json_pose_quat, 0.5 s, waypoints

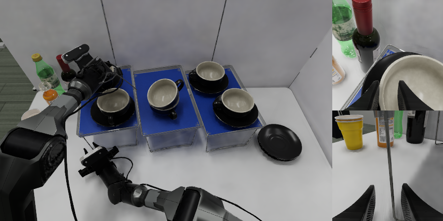R 362 286 38, 75 65 -16, 65 -76 -1, 29. L 566 290 211, 63 44 -64, 64 -76 10, 21. Camera 1 8 732, 61 0 -79, 0 -100 0
{"right": {"position": [0.362, 0.286, 0.038], "rotation": [0.229, -0.716, -0.264, -0.605], "gripper": 0.029}, "left": {"position": [0.566, 0.290, 0.211], "rotation": [0.104, -0.844, -0.327, -0.413], "gripper": 0.021}}

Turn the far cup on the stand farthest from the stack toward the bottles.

{"right": {"position": [0.367, 0.286, 0.038], "rotation": [0.227, -0.717, -0.268, -0.602], "gripper": 0.000}, "left": {"position": [0.568, 0.299, 0.201], "rotation": [0.107, -0.843, -0.332, -0.410], "gripper": 0.022}}
